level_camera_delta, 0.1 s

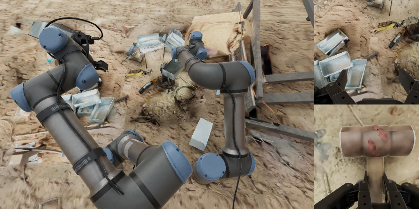R 265 959 941, 0 100 -1, 79 1 62, 22. L -284 571 554, 4 88 47, 100 -2 -6, 88. Camera 977, 1 84 54, 100 -1 0

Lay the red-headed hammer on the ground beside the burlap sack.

R500500500500500500482
